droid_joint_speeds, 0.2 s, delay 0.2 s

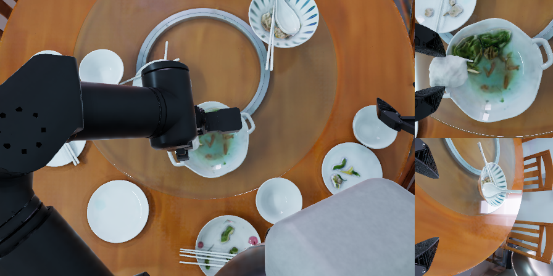R joints 18 -7 -29 -152 18 70 61, 377 -343 215, 79 21 -58, 26 -97 0, 92. L joints 55 155 36 -123 86 44 -5, 342 162 122, 3 0 -100, -100 2 -3, 46. Camera 169 123 1002, 19 -3 -98, -14 -99 0

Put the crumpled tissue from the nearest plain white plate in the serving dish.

[0.00, 0.00, 0.00, 0.00, 0.00, 0.00, 0.00, 0.00, 0.06, 0.02, 0.11, 0.02, 0.06, 0.08, 0.04, 0.61]
